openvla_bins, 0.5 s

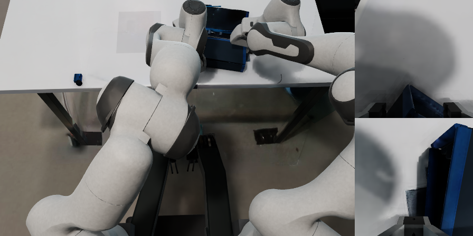R 285 -262 1168, -20 36 91, -98 -17 -14, 0. L 43 -236 1150, -2 33 94, -43 -86 29, 59. Camera 986, 0 -40 -91

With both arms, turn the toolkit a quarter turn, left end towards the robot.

139 118 133 131 123 115 0 142 130 127 128 124 114 197
